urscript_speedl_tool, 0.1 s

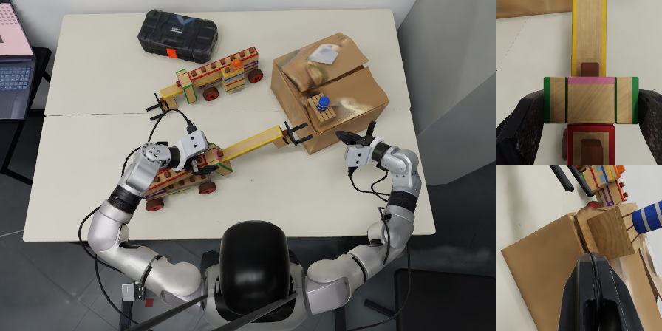R 233 857 375, -71 40 59, 9 -77 63, 0. L -104 846 311, 73 64 24, 32 -1 -95, 63. Camera 1034, -1 95 32, 100 1 0

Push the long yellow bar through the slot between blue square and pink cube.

speedl(in_tool([0.000, 0.000, 0.000, 0.00, 0.00, 0.00]), a=5) # right
rq_move(255) # right
speedl(in_tool([-0.004, -0.029, -0.007, 0.11, 0.01, -0.10]), a=5) # left
rq_move(184) # left
